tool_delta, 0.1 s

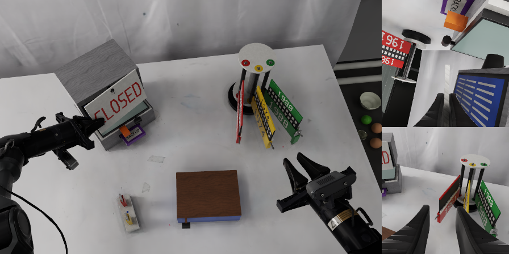R 199 635 256, -40 25 88, 91 0 41, 25. L -267 769 432, 70 42 58, -70 24 67, 4. Camera 944, -2 88 47, 100 2 0

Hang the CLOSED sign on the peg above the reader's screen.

R500500500500500500501 L500500500500501501526
